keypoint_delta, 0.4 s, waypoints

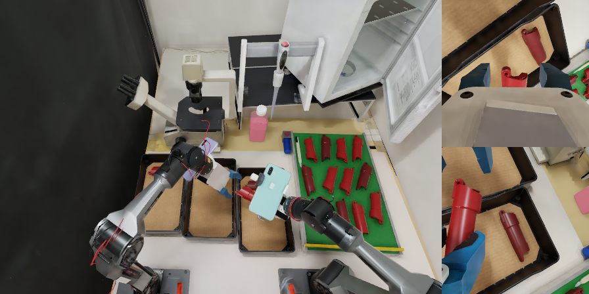R 124 866 355, -38 78 50, 47 -31 83, 32. L 28 843 401, 41 89 19, 45 -38 81, 55. Camera 1007, -2 83 56, 100 2 0

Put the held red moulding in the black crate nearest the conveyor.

R502500500502498506497501496 L511504497497502497500498505
